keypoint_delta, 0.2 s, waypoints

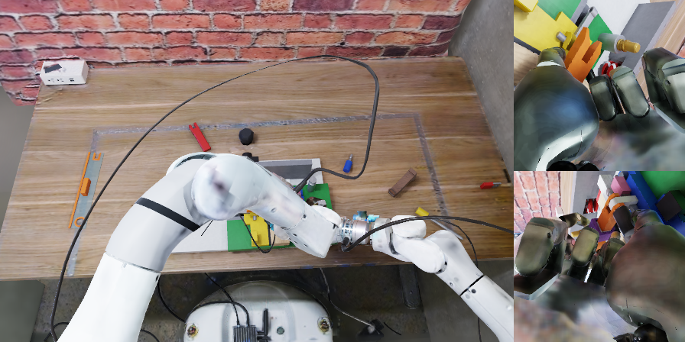R 120 1031 437, -26 83 48, 96 28 4, 26, tips 41 -142 239, 43 -177 239, 32 -140 150, 53 -143 142, 67 -149 120. L 16 1029 464, -37 93 0, -9 -3 100, 38, tips -9 142 239, -8 191 237, 4 149 142, 22 154 132, 41 162 118. Camera 1123, 0 88 48, 100 0 0

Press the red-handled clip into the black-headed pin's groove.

R505465495496499499504501501t500499500i500501500 L500499500498501505499501496t500500500i500500500r500500500
